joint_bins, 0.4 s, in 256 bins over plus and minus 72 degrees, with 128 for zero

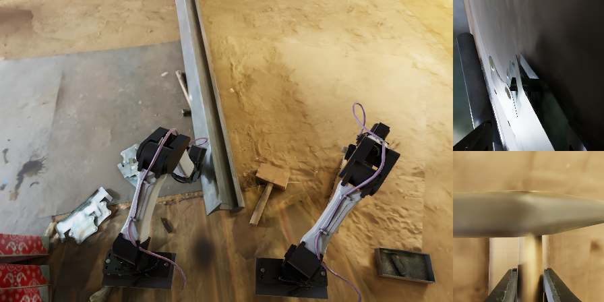R joints -35 147 104 -26 -2 -12, 454 -537 48, 31 -17 -93, -39 -92 4, 16. L joints -20 143 59 29 -62 41, 428 237 45, 55 74 -39, -28 -28 -92, 45. Camera -134 -44 1023, 53 3 -85, 5 -100 0

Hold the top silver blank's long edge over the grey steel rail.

128 128 129 127 128 128 142 128 128 128 127 128 127 125
